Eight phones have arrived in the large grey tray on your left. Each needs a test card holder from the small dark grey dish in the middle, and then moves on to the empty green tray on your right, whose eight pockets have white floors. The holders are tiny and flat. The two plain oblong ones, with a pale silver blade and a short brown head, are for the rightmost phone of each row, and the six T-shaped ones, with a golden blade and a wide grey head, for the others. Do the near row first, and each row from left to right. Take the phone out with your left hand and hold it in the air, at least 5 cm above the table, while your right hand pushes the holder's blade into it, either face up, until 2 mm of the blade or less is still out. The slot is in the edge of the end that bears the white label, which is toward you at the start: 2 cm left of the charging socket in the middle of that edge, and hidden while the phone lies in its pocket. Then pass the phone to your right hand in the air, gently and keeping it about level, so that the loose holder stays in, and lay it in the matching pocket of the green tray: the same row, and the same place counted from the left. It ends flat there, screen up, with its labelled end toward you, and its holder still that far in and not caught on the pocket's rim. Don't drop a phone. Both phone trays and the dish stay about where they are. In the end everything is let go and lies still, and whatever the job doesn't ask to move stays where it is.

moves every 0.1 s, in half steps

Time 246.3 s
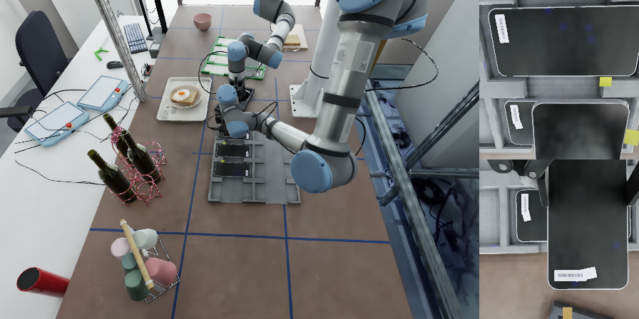C555 R498728498501600501400500504012 L491732465503593536400501506076

R501500490
R501500488
R499500488
R499500492
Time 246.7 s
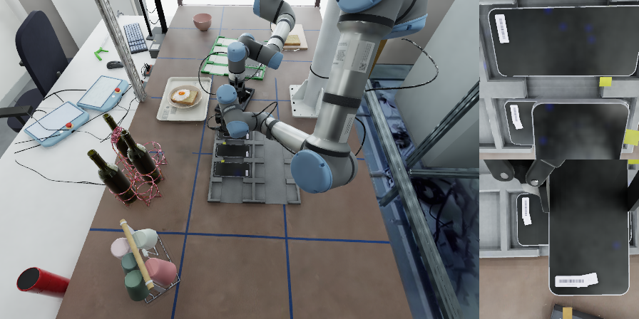C555 R498728496501600501400500504012 L491732465503593536400501506076

R499500494
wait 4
R500500498
R499500494
R499500492
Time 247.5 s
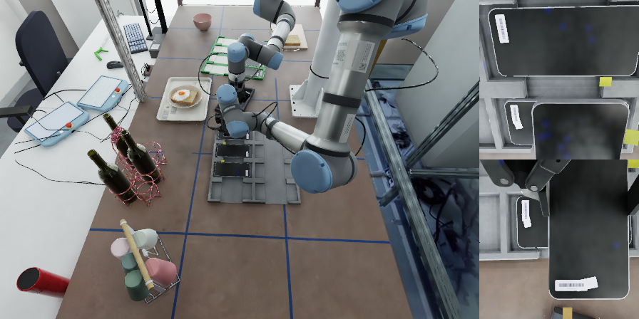C555 R498728495501600501400500504012 L491732465503593536400501506076

R499500490
R499500488
R499500488
R499500488
